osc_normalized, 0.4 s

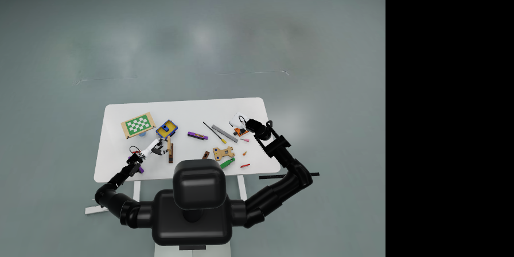R 458 -256 253, -10 14 -98, 81 58 0, 53, tips -45 113 187, -44 183 203, -49 123 148, -68 130 138, -88 137 128. L 424 148 101, 1 -100 0, 100 1 1, 43, tips 36 106 189, 38 183 200, 43 125 148, 65 130 140, 85 134 133. Camera -90 -7 1309, 47 0 -88, -1 -100 0

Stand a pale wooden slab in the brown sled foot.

[0.000, 0.000, 0.000, 0.000, 0.000, 0.000, -0.08, 0.000, 0.000, 0.000, 0.000, 0.000, 0.000, 0.000, 0.000, 0.000, 0.000, 0.000, 0.000, 0.000, 0.000, 0.000, -0.011, 0.000, -0.005, 0.000, 0.000, 0.000, 1.00, 0.000, 0.000, 0.000, 0.000, 0.000, 0.000, 0.000, 0.000, 0.000, 0.000, 0.000, 0.000, 0.000, 0.000, 0.000]
